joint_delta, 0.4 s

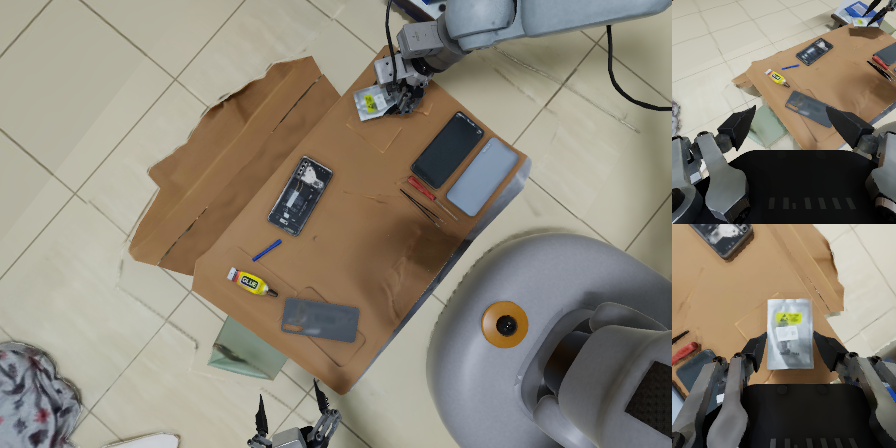R joints 39 44 -105 80 81 -24 -20, 569 -244 51, 26 31 -91, 76 -65 0, 64. L joints 111 -18 -62 -117 -56 25 22, 417 306 162, 57 -45 -68, -61 -79 0, 92. Camera 476 66 966, 3 -5 -100, -83 -55 0

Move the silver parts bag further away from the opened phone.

R480455544556653450690486
